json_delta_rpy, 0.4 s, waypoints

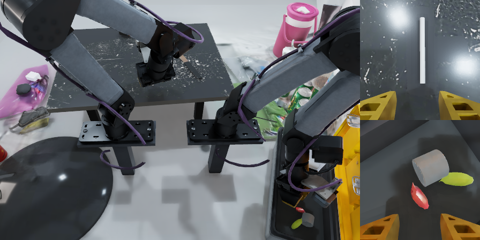R -158 -357 91, -48 -17 -86, -56 82 15, 34. L 185 59 250, 48 20 -85, 38 -93 -1, 35. Camera -417 1 770, 64 -4 -77, -4 -100 2

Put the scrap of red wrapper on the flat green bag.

{"right": {"position": {"x": -7.7, "y": -2.7, "z": -2.6}, "rotation": {"roll": -0.4, "pitch": -0.8, "yaw": 11.9}, "grip": 0.38}, "left": {"position": {"x": 15.6, "y": -0.2, "z": -20.9}, "rotation": {"roll": -0.8, "pitch": -0.4, "yaw": -0.8}, "grip": 0.37}}
